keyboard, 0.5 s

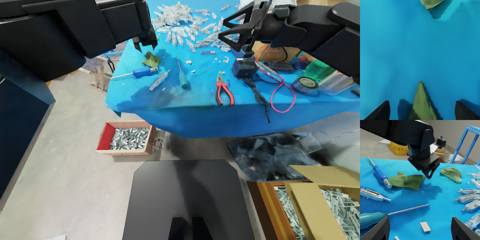R 136 138 397, -91 14 38, 34 -26 90, 55. L -175 275 574, -16 88 44, 94 0 33, 59. Base. Camera 306, -1 88 48, 100 1 0

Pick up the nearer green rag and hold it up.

R> x1 L> a2 f12 x1
